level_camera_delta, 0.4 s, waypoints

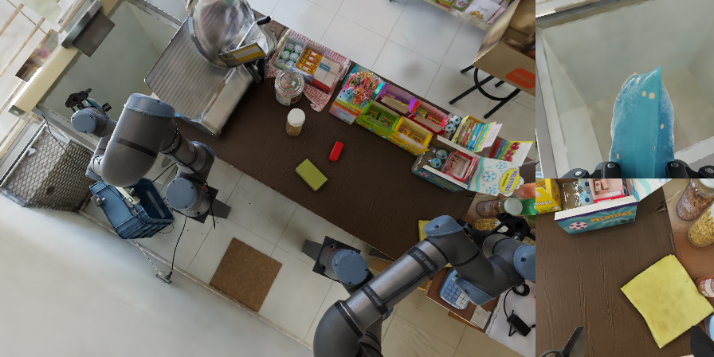R 654 998 -17, 17 96 20, 77 0 -64, 87. L -722 1221 487, -34 83 44, 79 0 61, 27. Camera 1330, 0 99 16, 100 0 0

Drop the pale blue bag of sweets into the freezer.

R500500500500500500501 L420679579496484497474
